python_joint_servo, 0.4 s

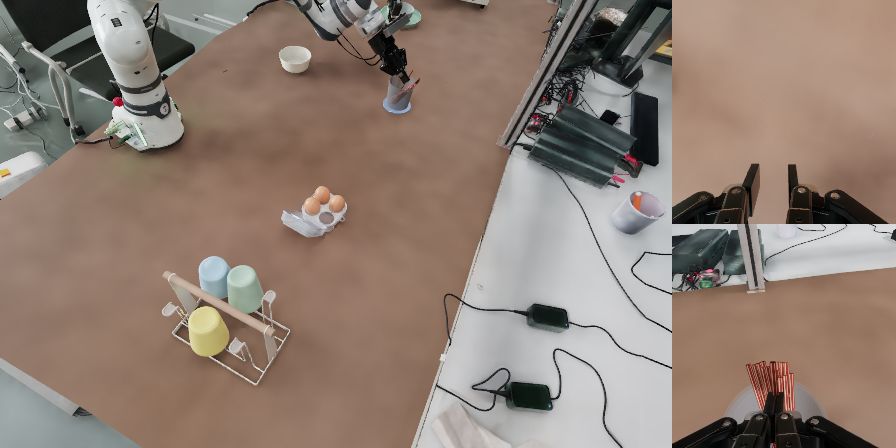R joints 53 45 -4 -87 -71 137 115, 594 3 111, 77 -13 -62, -17 -99 0, 3. L joints -26 4 -5 -136 4 137 -63, 425 294 141, -3 6 -100, 50 -86 -7, 27. Camera 848 -1139 871, -21 54 -82, 89 44 6
right.servo_j([0.932, 0.792, -0.064, -1.520, -1.235, 2.385, 2.002])
right.gripper.move(0.003)
left.servo_j([-0.446, 0.069, -0.080, -2.378, 0.075, 2.388, -1.098])
left.gripper.move(0.027)

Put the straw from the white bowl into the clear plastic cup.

right.servo_j([0.935, 0.792, -0.064, -1.520, -1.236, 2.378, 2.000])
right.gripper.move(0.026)
